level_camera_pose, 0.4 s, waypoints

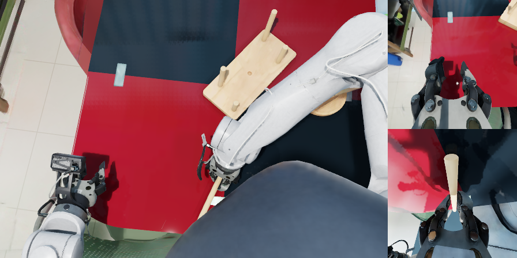R 70 974 119, -11 97 -24, 89 -1 -45, 14. L -255 867 144, 10 57 82, 99 0 -12, 35. Camera 997, 0 96 27, 100 0 0
R518743280489597476589499455014 L436717286510557582599500488035

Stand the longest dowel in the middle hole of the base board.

R524724303501599510598501482000 L436717286510557582599500488036
